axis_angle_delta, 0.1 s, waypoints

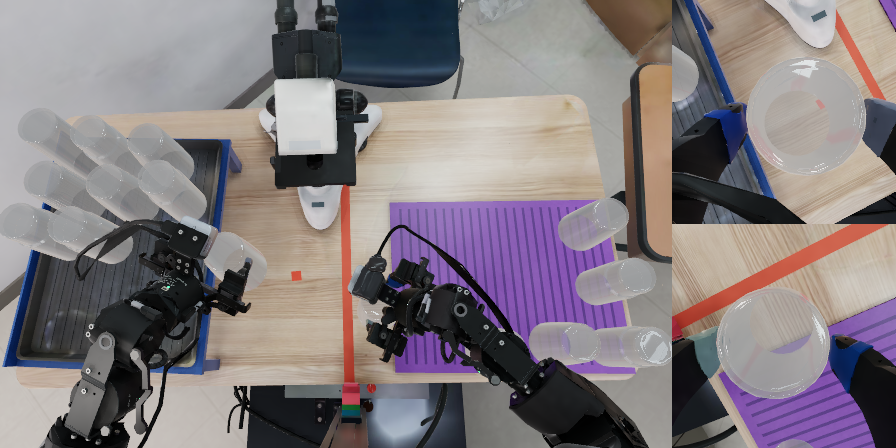R 220 -55 132, 16 38 -91, 91 -42 -1, 67. L 283 177 248, 62 -30 -73, -42 -91 1, 66. Camera 141 -13 868, 29 4 -96, 0 -100 -5

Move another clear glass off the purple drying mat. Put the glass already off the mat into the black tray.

right position: 3.1 5.2 0.3; rotation: 0.47 -0.57 0.68 1.1; gripper: 5.0
left position: -0.3 6.7 2.3; rotation: 0.12 -0.13 0.98 7.6; gripper: 5.0
